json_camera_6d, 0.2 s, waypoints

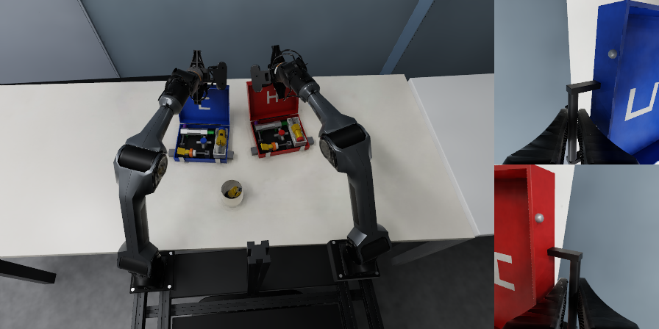R 87 -313 1013, -16 -29 94, -15 -94 -31, 10. L -151 -287 997, 3 -23 97, -3 97 23, 9. Camera 922, 0 -47 -88
{"right": {"position": [0.087, -0.313, 1.013], "rotation": [-0.977, 0.186, -0.104, -0.145, -0.939, -0.313], "gripper": 0.010}, "left": {"position": [-0.151, -0.287, 0.997], "rotation": [0.999, 0.040, -0.025, -0.033, 0.973, 0.227], "gripper": 0.009}}

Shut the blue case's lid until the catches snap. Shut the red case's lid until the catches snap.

{"right": {"position": [0.095, -0.280, 0.982], "rotation": [-0.979, 0.179, -0.100, -0.145, -0.948, -0.282], "gripper": 0.009}, "left": {"position": [-0.154, -0.251, 0.966], "rotation": [0.999, 0.041, -0.021, -0.036, 0.981, 0.192], "gripper": 0.008}}
